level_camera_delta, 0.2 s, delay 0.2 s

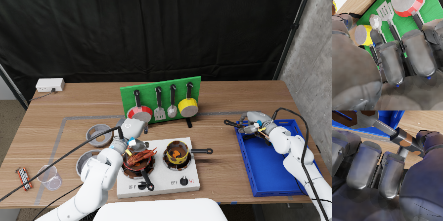R 340 910 698, -29 94 19, -35 7 -93, 15, tips -59 -151 230, -56 -174 230, -30 -144 134, -9 -147 130, 10 -154 122. L -76 773 541, 14 94 32, -10 -31 95, 32, tips -62 147 224, -61 188 225, -30 153 127, -9 155 123, 10 161 115. Camera 1013, 0 75 66, 100 0 0

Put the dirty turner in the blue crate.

R592533518494514500485i500500500m500500500 L500500500500500500503t500501500i500499500r500500500
